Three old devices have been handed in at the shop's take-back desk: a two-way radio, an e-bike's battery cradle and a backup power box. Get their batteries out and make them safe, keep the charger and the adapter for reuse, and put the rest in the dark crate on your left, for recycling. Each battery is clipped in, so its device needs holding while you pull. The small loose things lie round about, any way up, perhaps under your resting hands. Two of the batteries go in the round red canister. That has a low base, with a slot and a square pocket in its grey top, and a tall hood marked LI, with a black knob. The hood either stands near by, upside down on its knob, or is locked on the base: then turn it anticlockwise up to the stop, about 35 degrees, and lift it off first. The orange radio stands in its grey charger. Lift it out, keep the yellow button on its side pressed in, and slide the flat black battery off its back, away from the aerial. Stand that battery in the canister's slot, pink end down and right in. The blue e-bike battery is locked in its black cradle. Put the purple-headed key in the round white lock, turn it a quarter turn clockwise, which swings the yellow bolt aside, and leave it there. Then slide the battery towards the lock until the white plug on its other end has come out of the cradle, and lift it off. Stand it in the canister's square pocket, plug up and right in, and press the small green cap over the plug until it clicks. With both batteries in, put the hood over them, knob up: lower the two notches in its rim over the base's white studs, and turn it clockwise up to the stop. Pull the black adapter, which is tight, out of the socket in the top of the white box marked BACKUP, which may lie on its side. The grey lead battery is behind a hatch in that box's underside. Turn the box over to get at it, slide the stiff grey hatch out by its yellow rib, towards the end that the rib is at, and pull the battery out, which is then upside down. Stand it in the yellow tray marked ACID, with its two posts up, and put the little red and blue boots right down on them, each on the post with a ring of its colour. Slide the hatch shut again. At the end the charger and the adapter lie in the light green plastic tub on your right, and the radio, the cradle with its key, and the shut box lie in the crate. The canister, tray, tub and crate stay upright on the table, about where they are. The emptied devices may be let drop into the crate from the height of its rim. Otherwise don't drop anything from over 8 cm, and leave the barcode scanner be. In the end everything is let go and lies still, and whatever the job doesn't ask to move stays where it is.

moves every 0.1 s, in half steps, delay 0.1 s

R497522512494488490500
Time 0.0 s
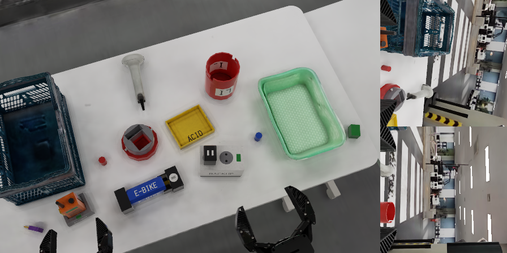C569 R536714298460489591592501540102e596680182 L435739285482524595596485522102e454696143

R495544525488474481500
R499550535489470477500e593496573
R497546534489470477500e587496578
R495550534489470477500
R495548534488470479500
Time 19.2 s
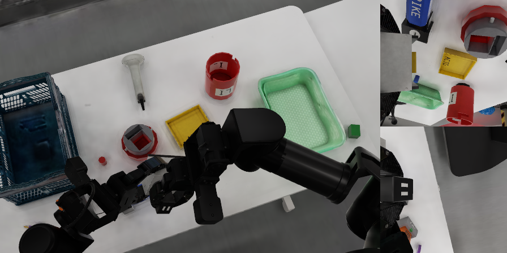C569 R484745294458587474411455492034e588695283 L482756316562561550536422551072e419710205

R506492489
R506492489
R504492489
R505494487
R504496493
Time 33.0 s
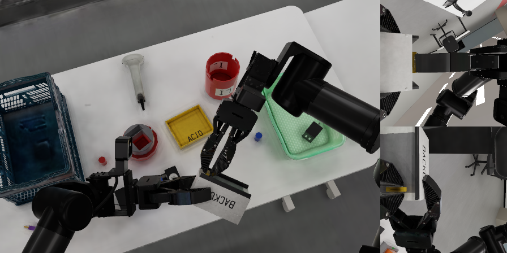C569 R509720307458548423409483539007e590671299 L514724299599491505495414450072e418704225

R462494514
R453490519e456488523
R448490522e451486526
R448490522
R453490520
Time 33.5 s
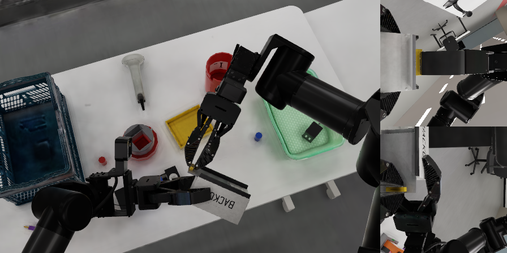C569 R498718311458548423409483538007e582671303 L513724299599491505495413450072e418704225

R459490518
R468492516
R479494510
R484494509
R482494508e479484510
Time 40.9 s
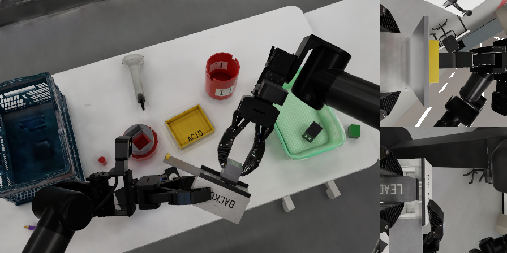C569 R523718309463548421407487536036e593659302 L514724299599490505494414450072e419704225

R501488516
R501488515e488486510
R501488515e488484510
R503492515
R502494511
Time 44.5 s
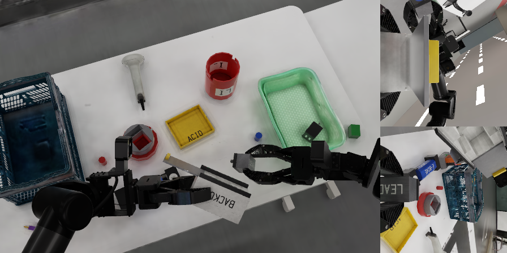C569 R535753321409538519519497598036e620661277 L514724299599490505494414450072e419704225

R510564492496522501490
R510566502498528502490
R510566492494522499490
R511570488494516499490
R507572495498516500490
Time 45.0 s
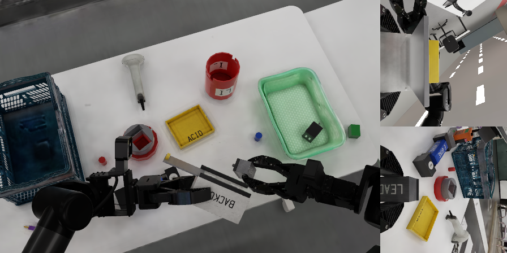C569 R537768321415538536539500592036e615673277 L514724299599490505494414450072e419704225

R506566491498512500490
R506550493
R505542497
R501532496
R501522494
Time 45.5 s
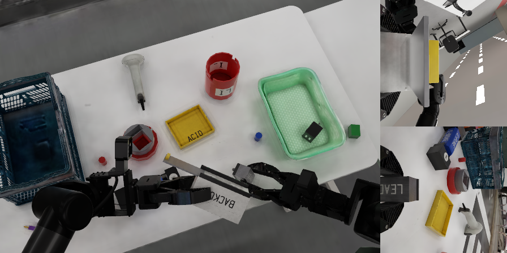C569 R538780321417539540544500590036e609683277 L514724299599490505494414450072e419704225

R501510496500500500514
R501504496500500500514
R501500496500500500512
R501502494498498500506
R501502494
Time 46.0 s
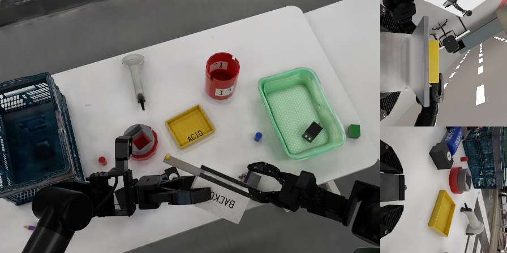C569 R537781321417538540544500590048e608686276 L514724299599490505494414450072e419704225

R503502497
hold
hold
R510478492
R521456488
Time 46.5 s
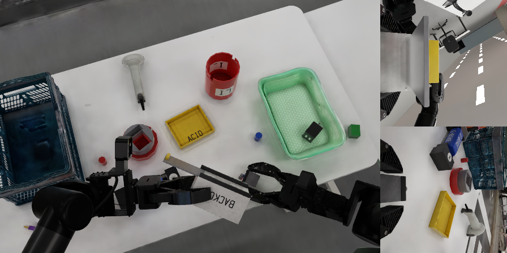C569 R538780320417539539543501590048e610683276 L514724299599490505494414450072e419704225

R526444491
R523444489e547446483
R511466494e530470486
R502486500
R496498499
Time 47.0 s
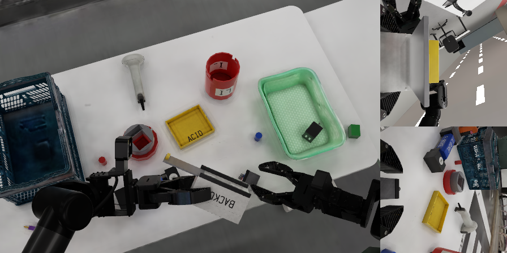C569 R543770318417539540543501590048e617674274 L514724299599490505494414450072e418704225

hold
hold
hold
R480480498504488499479 L479500485501508504490
R458458497506474499479 L457502470503516507490
R459454508508478502483 L461504473503514507490
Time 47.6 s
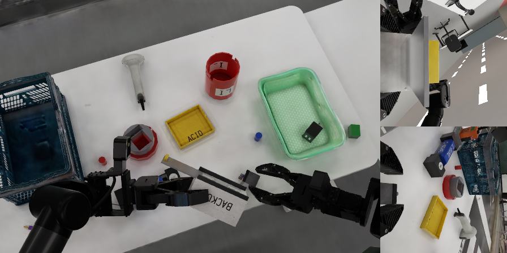C569 R539767316414539532534499594034e618672275 L509724296600492500493414449072e416702226

R457452509508478502493 L463504472502516509490
R451452500506470499500 L457504464504520509490
R459454510508478502500 L462502476504516509490
R459454510508478502500 L463504472502516509490
R453452498506472499500 L455504464502520509490
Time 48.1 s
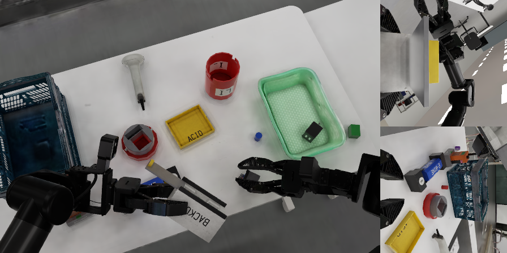C569 R530758316409538514513495599027e618667278 L500725289599499486492415448072e410696228

R458452507508478502500 L461506473500514508490
R458452507508478502500 L484502488499506504490
R453452500508470500500 L497502493
R458454507508476502500
R456456507508478502500
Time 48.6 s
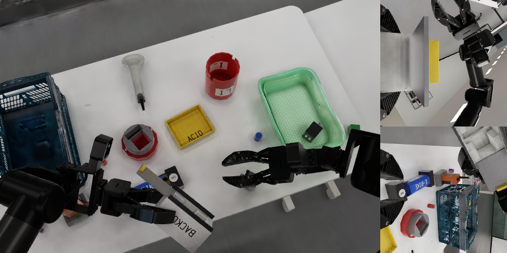C569 R519746316407538496491489599027e617663281 L495725286598502480491415448072e407693229

R451452500508472500500
R454452502508476502500
R456454505508476502500e486502515
R453452498506470499500e479504520
R454454502508478502500
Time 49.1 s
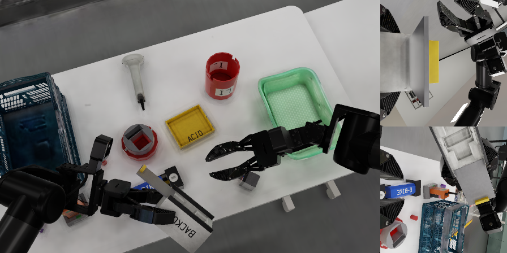C569 R509737315411539476467484593027e613662286 L495726286598502480491415448072e407693229

R456454505508478502500
R453454498506470499500
R456454507508478502500
R458456507508478502500
R455454501506472499500
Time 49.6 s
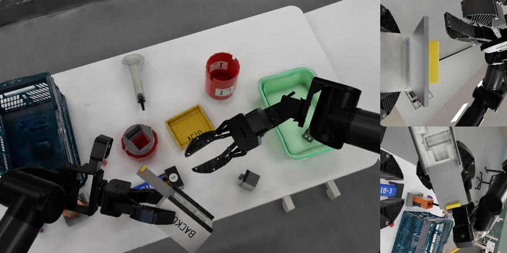C569 R499727315418541459449480583027e606662293 L495726286598502480491415448072e407693229

R456456505508476502500
R462458506508478502500
R462460504506476499500
R456456505508478502500
R474474507504488501500
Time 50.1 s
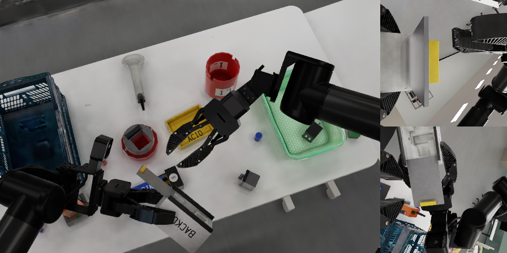C569 R489716315429543445432476569027e596661300 L495726286598502480491415448072e407693229

R483480504504490501500
R483480502504488501500
R477476501504488501500
R481482502502492500500
R485484503502494500500
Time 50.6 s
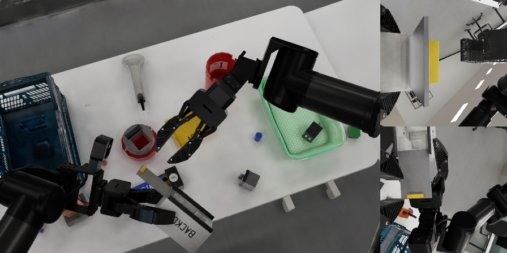C569 R485712315434544439426474562027e589661304 L495726286598502480491415448072e407693229

R487486501502494500500
R487486501504492501500
R487488501504492501500
R487488503502494500500e485506503
R493490503
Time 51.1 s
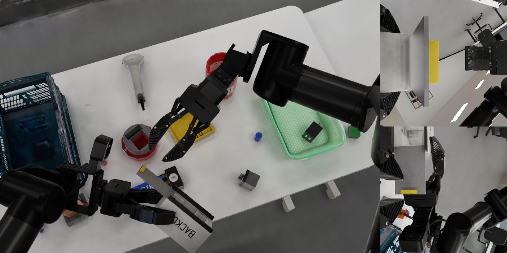C569 R482710315438546436422473557027e585660305 L495726286598502480491415448072e407693229

R496496501
hold
hold
R490510490
R481516482
R475520472
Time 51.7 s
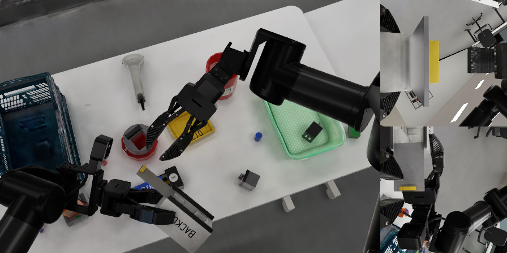C569 R480710314438546437422473557027e584662306 L495726286598502480491415448072e407693229

R474522470
R477518473
R482514478
R487512483
R489510483
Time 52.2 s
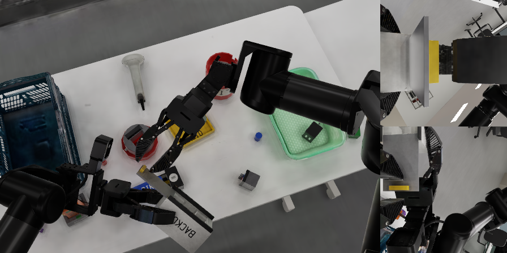C569 R475714309438546436422473557027e582663306 L495726286598502480491415448072e407693229

R494506490500500498472
R497504495500500498472
R498500498500500500481
R498500500500500500493
R498500500500500500493
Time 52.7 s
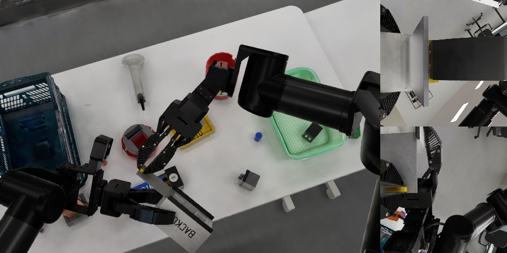C569 R474715308438546436422474557007e584663305 L495726286598502480491415448072e407693229

R498500500500500500493
R516506485
R535512473
R549516463
R550520460 L497500503
R547518461 L497500503
R544518465 L497500503
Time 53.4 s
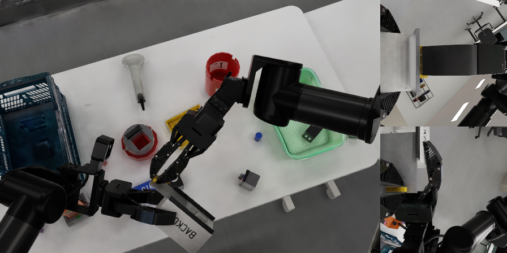C569 R483718301437546437423473558007e591663302 L495725285598502479491415448072e407693229

R533514472e529510482
R527512477e524510483
R525508479
R523508480
R520508482
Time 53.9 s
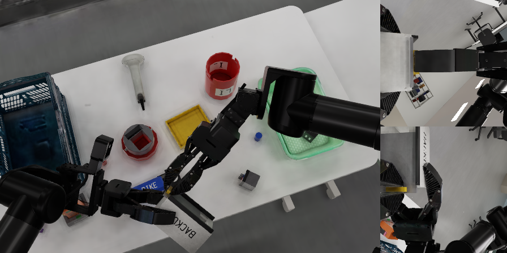C569 R489720297437546437423473557007e597663299 L495725286598502479491415448072e407693229

R516508483
R516508485
R516508485
R518508483
R516506485
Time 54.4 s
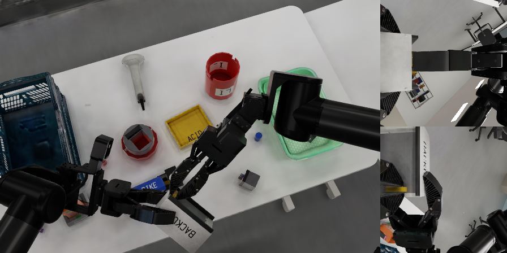C569 R492721295437546437423473557007e600663297 L495725286598502480491415448072e407693229

R511504488
R506504491
R504502493
R504502493
R506504493
R504502493
R504502493
R503502495
R503502495
R503502495
R503502495
R503502495
R503502495
R501502496498498500517
R498500498498498500517
R519488516500500498540
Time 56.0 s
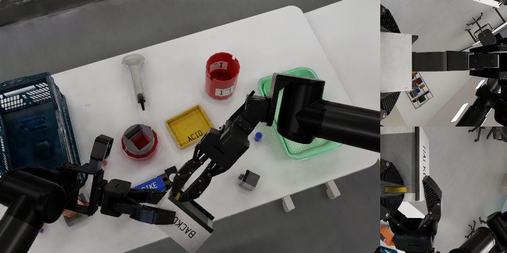C569 R493721293438546436422474557017e602662296 L494726286598503480492415448072e406693229

R537472539500502498540 L505496497
R542464552502504498534 L505496497
R538480523505514487518 L482482508510504510490
R539494490505524475508 L459470520519508525490
R540498466506524471500 L443464529524508532490
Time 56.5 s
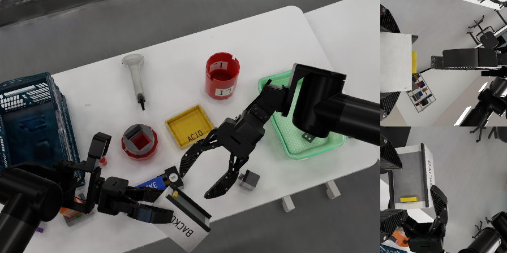C569 R504718297439553442425483563060e609657292 L490723288597512478498418443072e404689230

R537498461506522473500 L445464527522508531490
R534500464504522472500 L445466527521508533490
R533502468504522470500 L445464527521508533490
R532506476506522471500 L445468527522510531490
R531508480506522471500 L445474527522510531490
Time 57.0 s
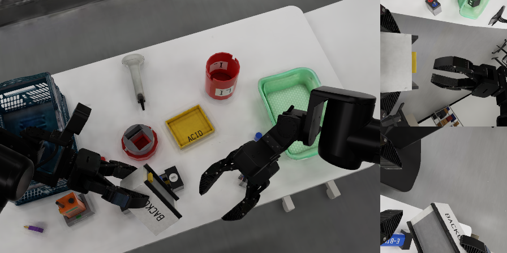C569 R514721288446571455437500577061e621649281 L476715296587543477514433427072e397674235

R529512490506524471500 L445480527522510531490
R526514495506524471500 L443484527522510531490
R524520501506522471500 L443490527522512529490
R523522505506522471500 L443494527522512529490
R521524509506522471500 L441500528522512529490
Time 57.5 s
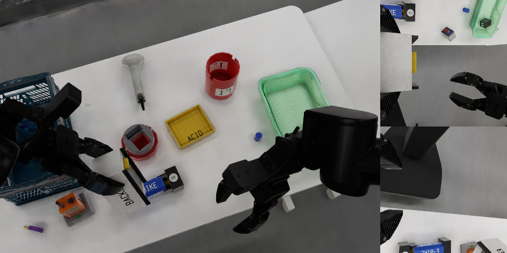C569 R522727285460586467457514589061e621647280 L462711303570569481522454414072e393662238

R520526512508522471500 L441504528522514529490
R519528518508522471500 L441506528520514531490
R518530522506522471500e452524551 L443508527520514531490
R516534530506522471500e444532553 L441510528520516529490
R514538530504524472500 L439514528520516529490
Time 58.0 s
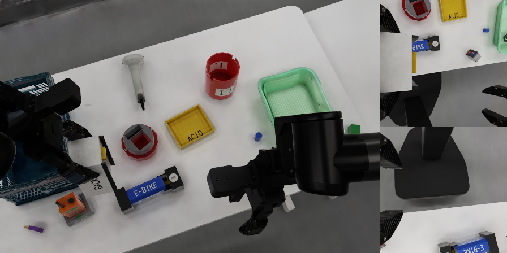C569 R528735287480595478480518596061e611650291 L447713310548587489518478404072e392654239

R513540534504524470500 L438518530520516529490
R514542538504524470500 L439520528520518529490
R512544541504524470500e427520544 L438526530518518529490
R511548545504524470500e426506541 L436528529518518529490
R513552554505524468500 L438530530516518528490
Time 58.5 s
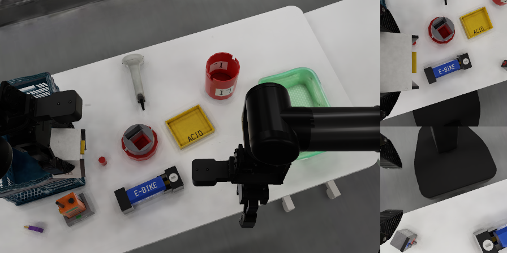C569 R532747294502598483505517598061e594657302 L432718318523597499504498400072e391651238

R514554556505524468500 L438530530516518528490
R510534539502516480500 L459520520510510519490
R505532542504514482500e446480521 L462522516509510516490
R503540552505518478500e427480525 L454528525512514521490
R507538553505516478500 L455528521510512519490
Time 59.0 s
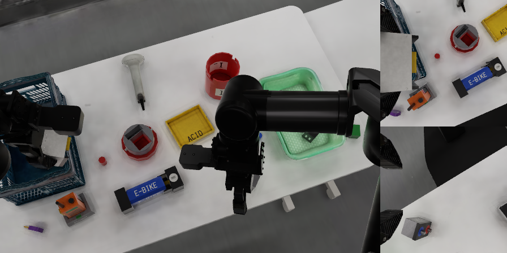C569 R533758304519597482523513596061e577658308 L421724324505600508490509401072e391651238

R507540553505516478500 L457530519510512519490
R502544556505518477500 L450536524512516521490
R504542548503516478500e413500506 L453536519508514520490
R508544549502516480500e406502500 L453544517506512520490e503520503
R508544565507516477500 L454550523508516522490e507524506
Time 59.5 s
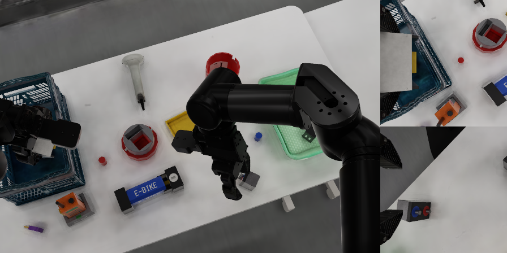C569 R534769314534592479538507592061e558660310 L411732329490598517475514404072e391653238

R508540557507516479500 L459548520506514518490
R504520528504508489500 L457546519506514520490
R504504511503504495500 L450552522508516522490
R501498506e484484501 L455550517506514520490
R497498503e483480502 L453550517504514519490
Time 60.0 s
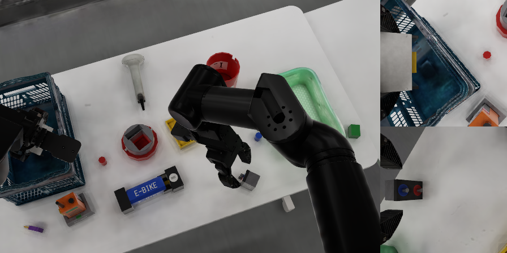C569 R535775320540589478545502589061e544664308 L401744334477594525459514410072e393657240

R503494513 L450552522506516522490
R500496510 L453548519506514520490
R496498501 L463556510505510515490
L474566509504508511490
L481558502500504508490
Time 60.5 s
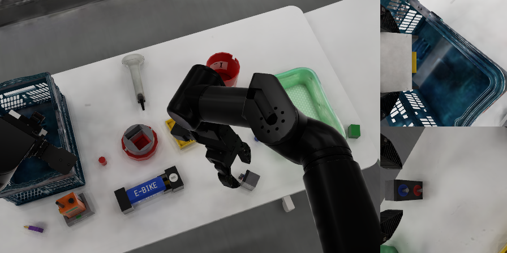C569 R535774321541589479545500589061e543662308 L393757339468589532447512416072e397662243

Re489484502 L485558501
Re487484501 L489566504
R503498505 L490554498
L489534496
L489524502
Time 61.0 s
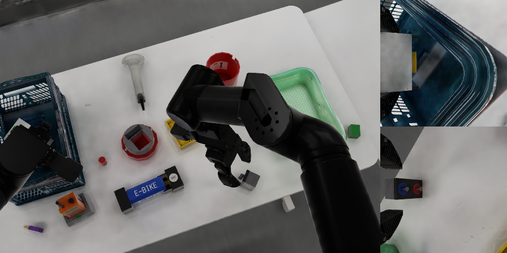C569 R535774322541589480544500590061e541660308 L392769339467589532447510416072e401668245

L494518501502502502514e507518497
L492508500502500502514
L493498503502498500512
L492502498500500502506
L495504497
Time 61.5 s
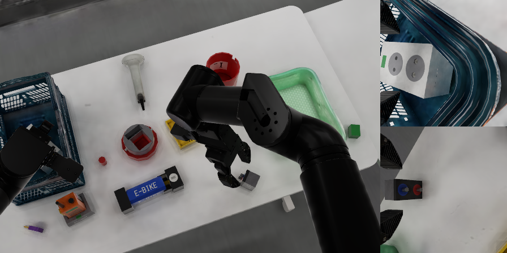C569 R535774322541589480545500589061e541660308 L392771340467589533447511416084e402670246

L495504497
L497504497
L497502497
L508474490
L516454481
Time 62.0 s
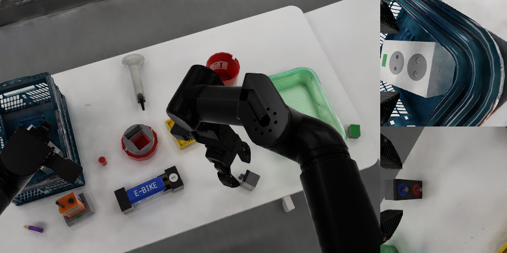C569 R535774322541589480545500589061e541660308 L391770338466589532447510416084e401669245

L523446487
L519466496
L515472499
L510470494
Re494490501 L509468496
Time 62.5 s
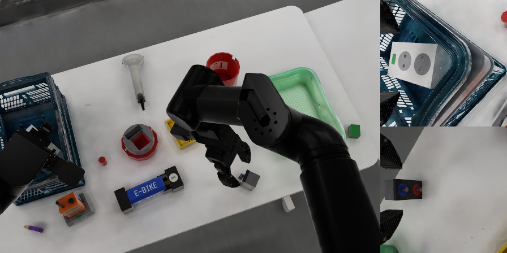C569 R535774322541589480545500589061e541660308 L395762335466589532446510416084e396666241

Re494490501 L509474498
R505498503 L509478498
L506480499
L506482499
L504482499
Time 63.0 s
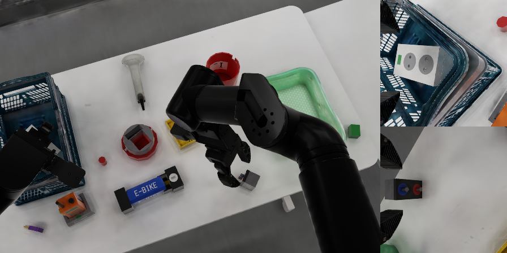C569 R535774322541589480545500589061e540659308 L397757333467589532446510416084e394664239

L504482499
L502486500
L502490502
L500494502
L499494504
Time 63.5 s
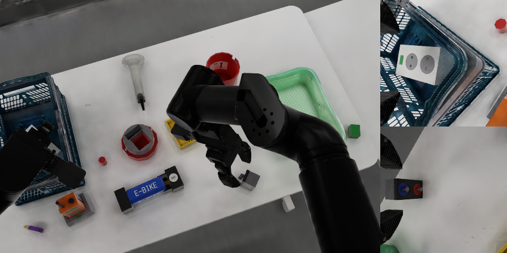C569 R535774322541589480545500589061e540659308 L397756333467589532446510416084e393663238

L499496504
L499496504
L500496502
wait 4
R511518494
R523530491500498500500
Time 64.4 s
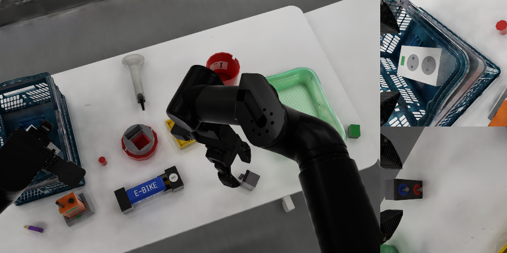C569 R535775322540589480545500589061e541659308 L397755333467588532446510416084e393663238

R532534486
R525526489
R518522492
R515520495
R513518495
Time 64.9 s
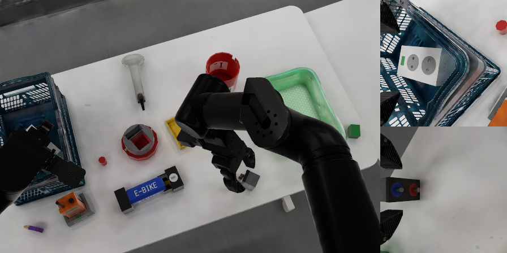C569 R539781319541589480544500590061e543662308 L397755333467588532446510416084e393663238

R511516496
R513516497
R513516497
R513516497
R508510500
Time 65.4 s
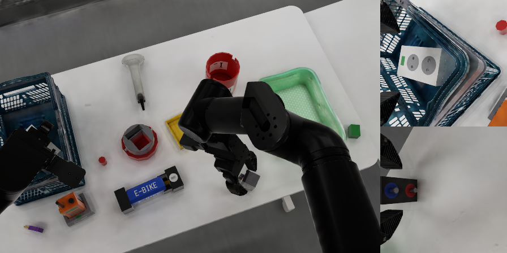C569 R541785318541589480544500590061e544664307 L397755333467588532446510416084e393663238

R506506499500500500460
R504502501500500500460
R504502499500500500460
R504502499500500500465
R504502499500500500465
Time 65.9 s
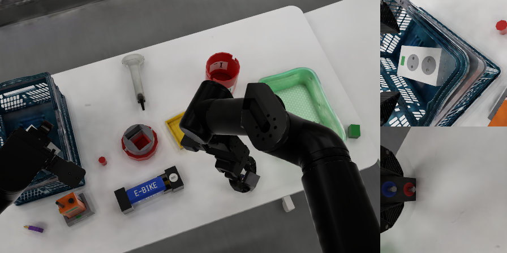C569 R541785318541589480543500590036e544664307 L397755333467588532446510416084e393663238

R504502501500500500465
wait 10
R502468500
R502436500
R487424514507504506490
R475434521514508513490
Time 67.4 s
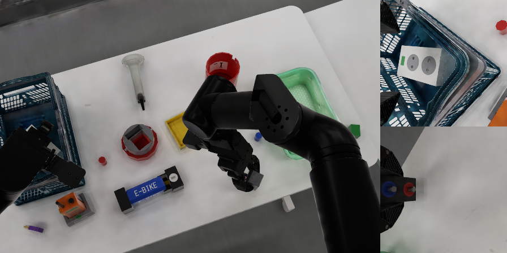C569 R542776319540590481544499590036e550658309 L397755333467588532446510416084e393663238

R469456528521512519490
R462470533526514522490
R460476532526514524490
R460478532526514524490
R458480532526514524490
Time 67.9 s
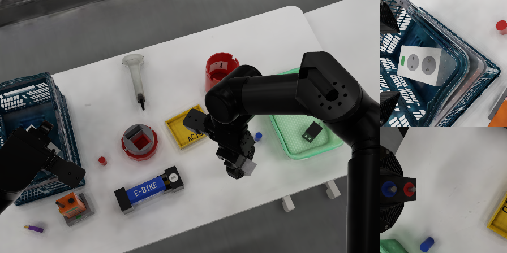C569 R534769327522598498556489582036e566649311 L397755333467588532446510416084e393663238

R459482530526514524490
R458486532526514524490
R460488532526514524490
R461492530526514524490
R462496526526514522490e548528484
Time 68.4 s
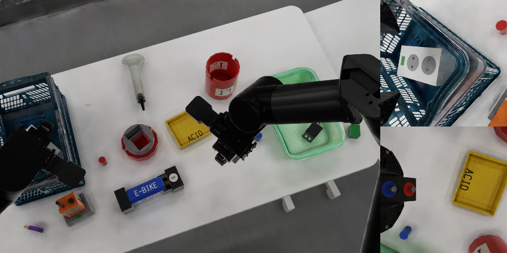C569 R525767336503598521570483570036e580649309 L397755333467588532446510416084e393663238

R462498526526514522490e541534482
R460500526526516524490
R461502528526516524490
R464504527526514524490
R464508527526514524490
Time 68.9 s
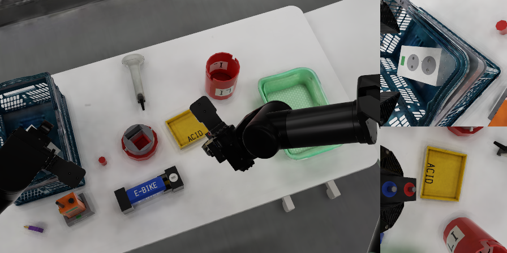C569 R516767345488588545582483555036e588657305 L397755333467588532446510416084e393663238

R465510527524514522490
R465512529524514522490
R462514533526516522490
R465520531526516522490
R463524529526514522490
